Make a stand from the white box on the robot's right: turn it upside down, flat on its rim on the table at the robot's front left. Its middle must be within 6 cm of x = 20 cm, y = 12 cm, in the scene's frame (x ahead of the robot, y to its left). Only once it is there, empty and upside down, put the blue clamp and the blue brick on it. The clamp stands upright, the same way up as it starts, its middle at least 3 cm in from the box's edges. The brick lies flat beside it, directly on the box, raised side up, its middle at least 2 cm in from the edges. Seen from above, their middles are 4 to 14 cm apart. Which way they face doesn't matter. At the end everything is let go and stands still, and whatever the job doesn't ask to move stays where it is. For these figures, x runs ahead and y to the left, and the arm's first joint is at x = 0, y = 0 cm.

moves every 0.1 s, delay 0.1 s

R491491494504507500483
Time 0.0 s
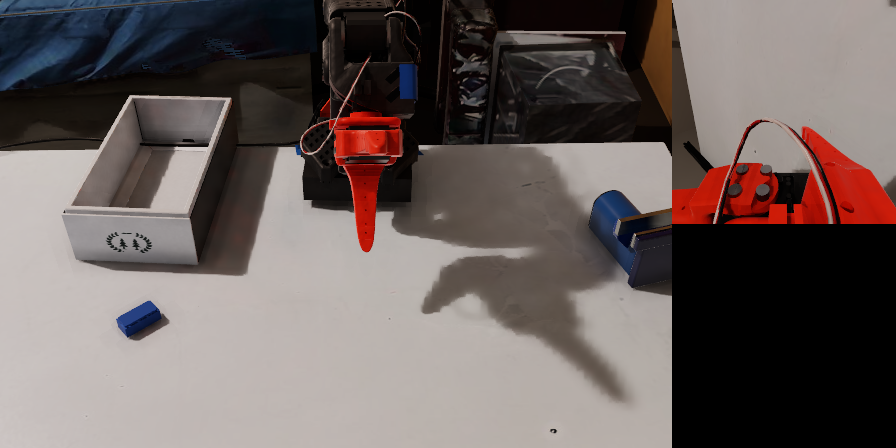C540 R503598355500578437494563578113

R483485489510514499483
R478483487509517498476
R476487489508517498486
R474494493507518498485
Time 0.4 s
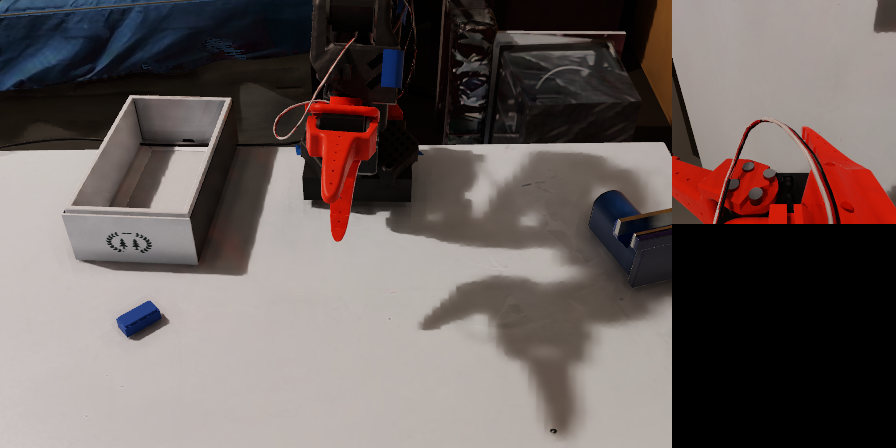C540 R496593352490585448509553584090

R473498497506519497491
R472501501506519497490
R471502502506519497494
R471503506506519496491
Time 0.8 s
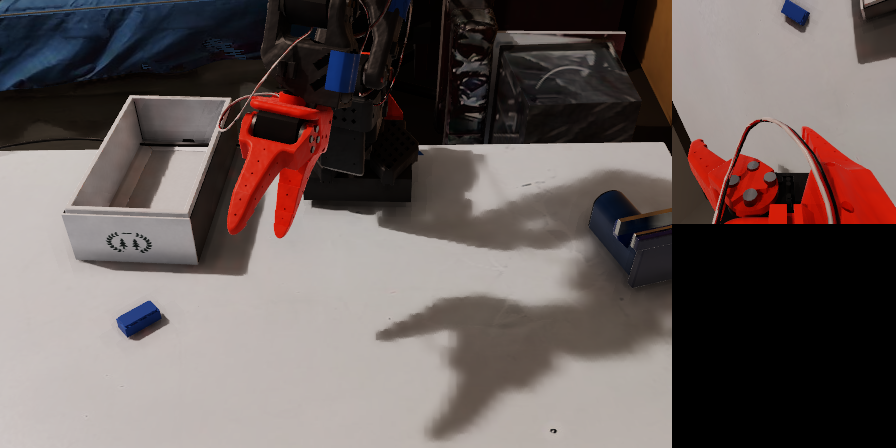C540 R482591351480590461536544582074

R472503508506519496494
R472504510505519495491
R472504511505519495494
R473504514505519495491
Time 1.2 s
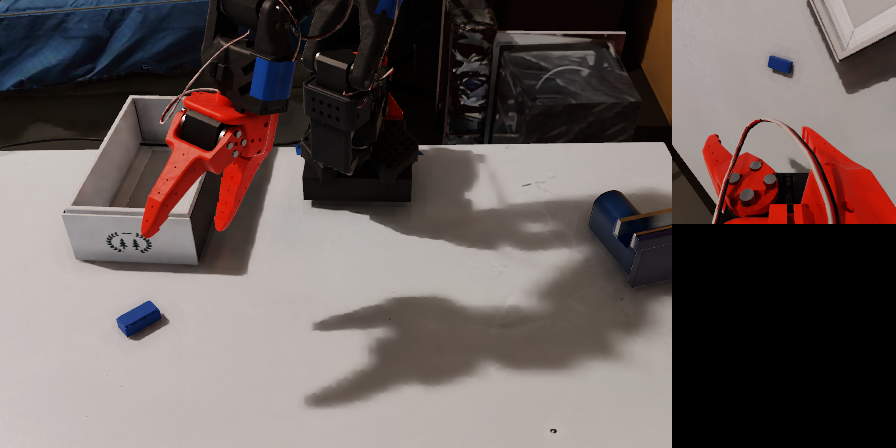C540 R472592355477593472556536574065

R474503516504519494494
R475504518504519494491
R475504519504519494494
R476504522503519494491
